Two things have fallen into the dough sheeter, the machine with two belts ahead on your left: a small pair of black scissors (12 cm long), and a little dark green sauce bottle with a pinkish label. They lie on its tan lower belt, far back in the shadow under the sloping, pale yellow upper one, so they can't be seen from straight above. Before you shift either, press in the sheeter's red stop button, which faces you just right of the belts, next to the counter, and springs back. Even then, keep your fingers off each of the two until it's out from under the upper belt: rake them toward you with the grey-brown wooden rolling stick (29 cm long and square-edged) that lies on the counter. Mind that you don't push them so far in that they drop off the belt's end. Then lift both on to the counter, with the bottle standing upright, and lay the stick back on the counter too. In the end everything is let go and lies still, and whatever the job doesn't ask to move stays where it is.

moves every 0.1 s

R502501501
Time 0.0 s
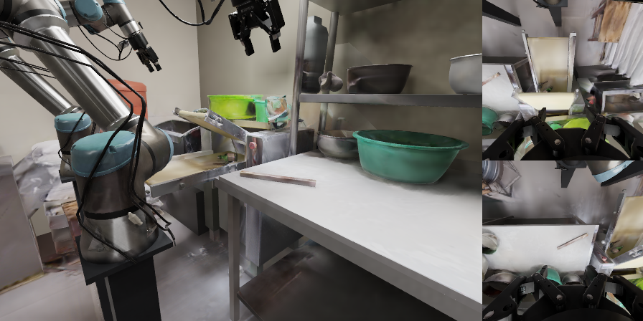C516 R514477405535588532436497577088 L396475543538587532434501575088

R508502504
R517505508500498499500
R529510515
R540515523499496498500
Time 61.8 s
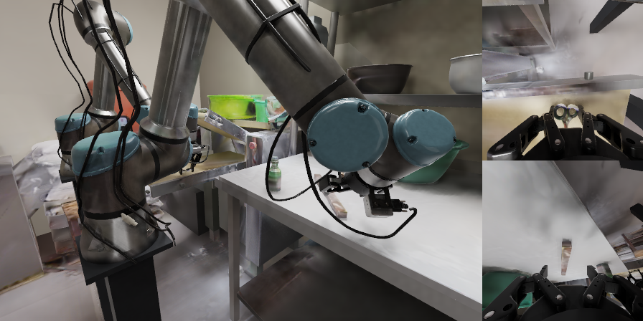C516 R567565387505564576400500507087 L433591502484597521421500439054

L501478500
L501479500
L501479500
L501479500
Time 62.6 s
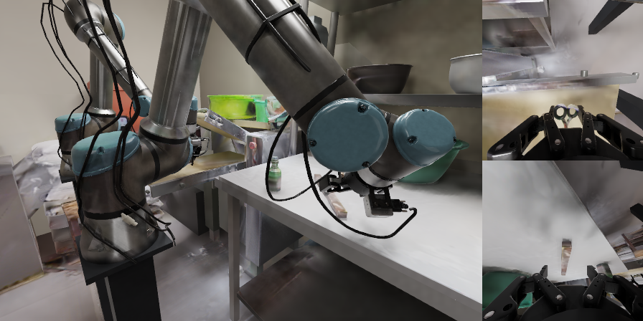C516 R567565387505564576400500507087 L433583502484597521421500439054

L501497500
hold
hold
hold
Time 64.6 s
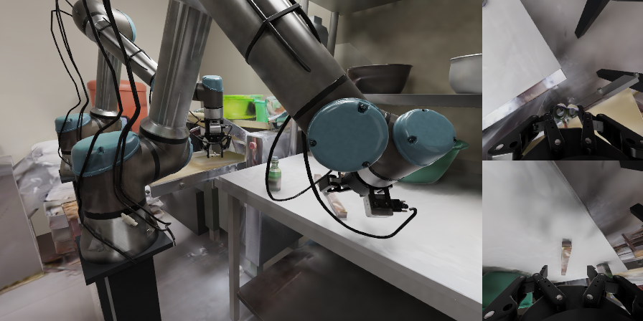C516 R567565387505564576400500507087 L471566482498597523401501486054

hold
hold
hold
L508501496500503501490
L532502486501512500490
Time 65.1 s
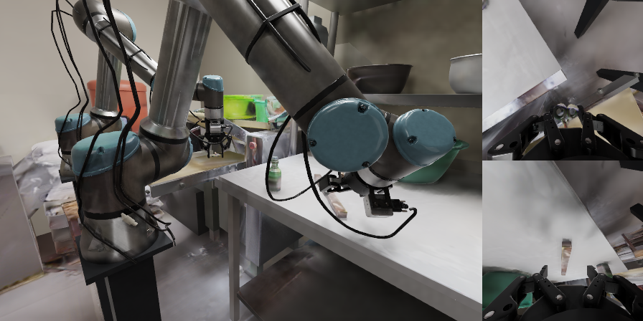C516 R567565387505564576400500507087 L471566481498597523401501487054

L562504472501523500490
L591507456501534500490
L608510445502541500490
L608513442502542500490
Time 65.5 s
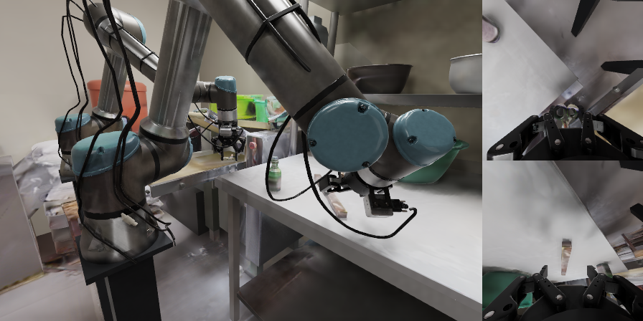C516 R567565387505564576400500507087 L487567474502597524400500507054

L590512450502536500490
L562509465502525500490
L537506479501515500490
L519503489501508499490
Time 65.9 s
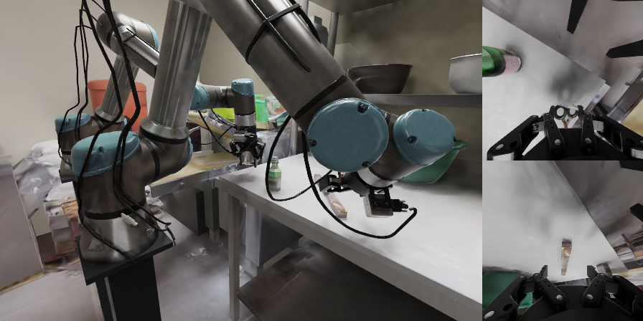C516 R567565387505564576400500507087 L508569462509597524406500535054

L509502495500504499490
L504501498
L502500499
hold
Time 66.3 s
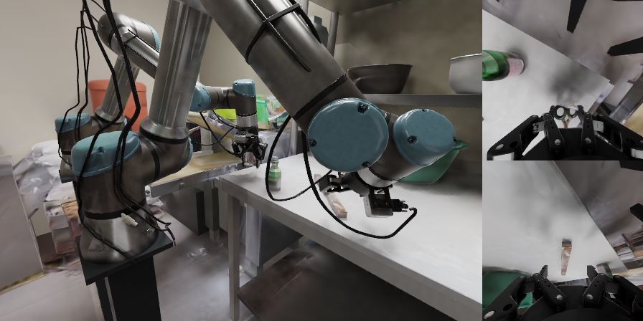C516 R567565387505564576400500507087 L509570461510597524408500538054

hold
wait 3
L499506501
L499512501
L499517501
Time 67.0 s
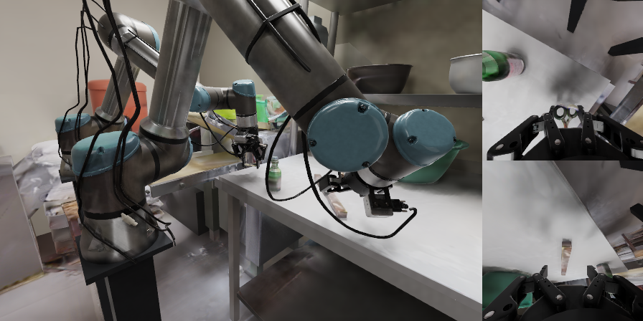C516 R567565387505564576400500507087 L509571461511597524408501538054

L499521501
L500519501
L500517501
L500513500
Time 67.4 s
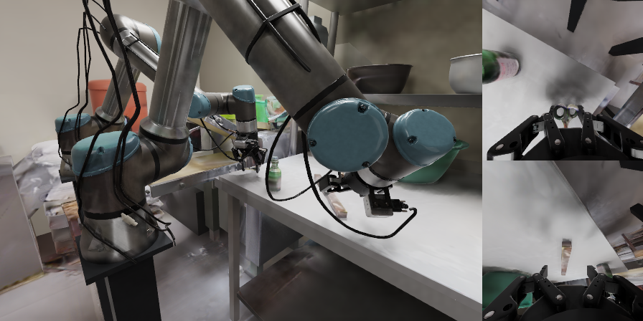C516 R567565387505564576400500507087 L509575461510597524407501538054

L500511500
L500507500500499501521
L500505500500500501521
L500503500500500501521
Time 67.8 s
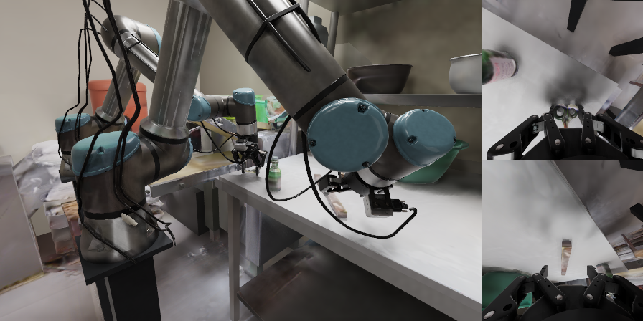C516 R567565387505564576400500507087 L509577461510597524407500538054

L500501501500500500521
L500501501500500500520
L500501501500500500506
hold
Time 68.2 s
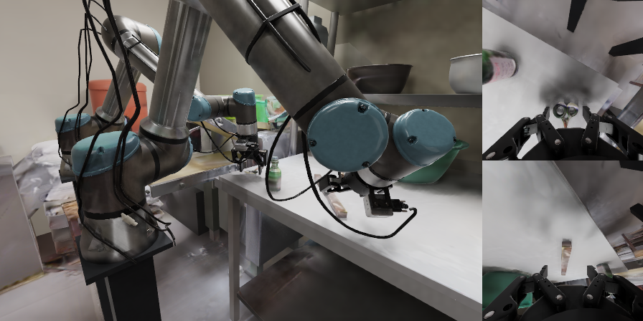C516 R567565387505564576400500507087 L509577461510597524407500538075

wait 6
L500493500500500500507
L500487500500500500507
L500482500500500500507
L501478499500500499507
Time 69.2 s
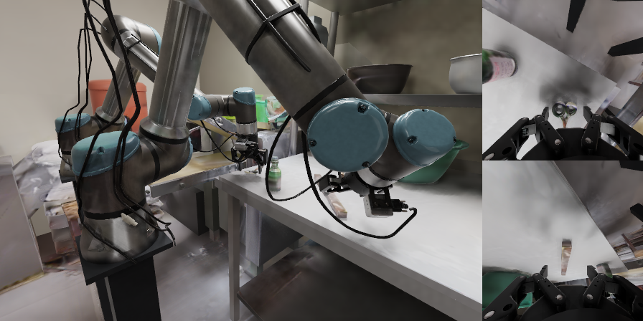C516 R567565387505564576400500507087 L509576462509597524407500538078

L502476499500500499510
L502475499500500499507
L502473499500500500507
L501478499500500500507
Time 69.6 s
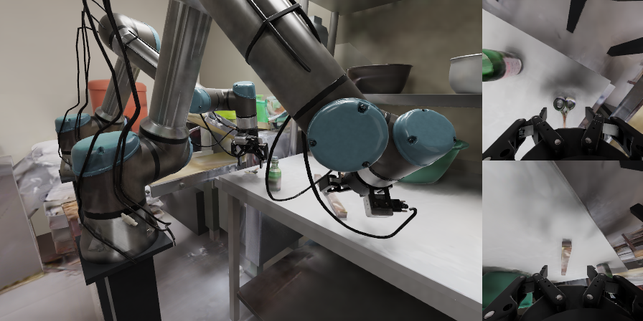C516 R567565387505564576400500507087 L509571462510597524407500538086

L501484499
L501489499
L501493499
L501495499
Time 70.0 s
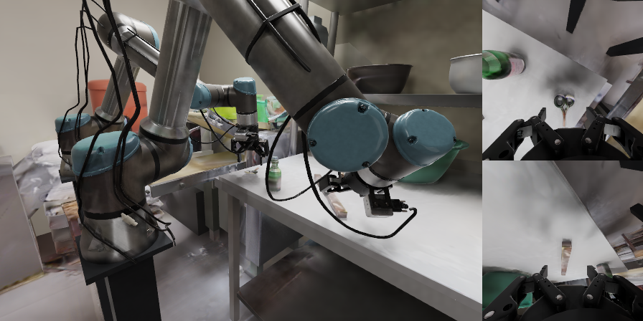C516 R567565387505564576400500507087 L509568462509597524407499538088

L501496499
L501496499
L501497499
L500499500
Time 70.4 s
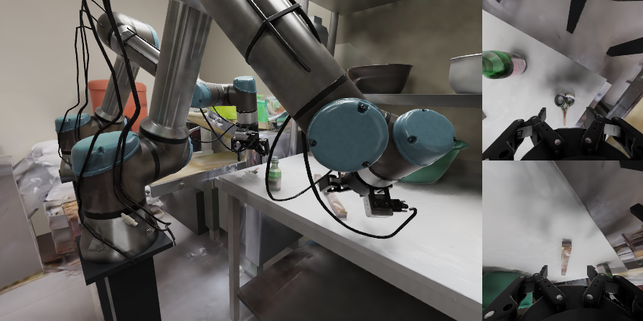C516 R567565387505564576400500507087 L509567462510597524407500538088

L500500500
hold
hold
hold
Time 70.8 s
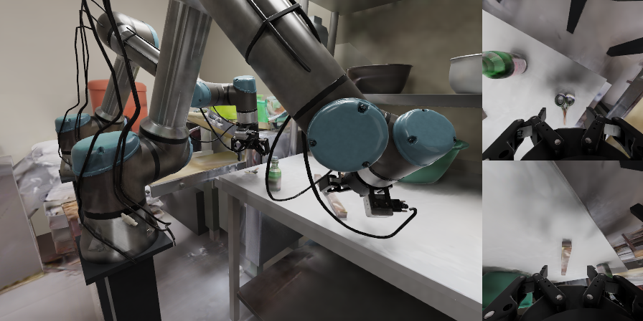C516 R567565387505564576400500507087 L509567462510597524407500538088

hold
hold
hold
hold
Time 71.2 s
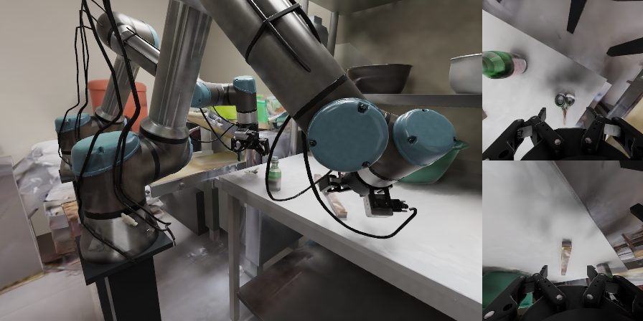C516 R567565387505564576400500507087 L509567462510597524407500538088

hold
hold
hold
hold
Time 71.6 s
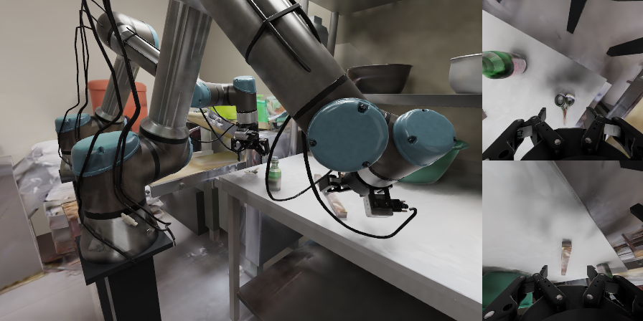C516 R567565387505564576400500507087 L509567462510597524407500538088

done
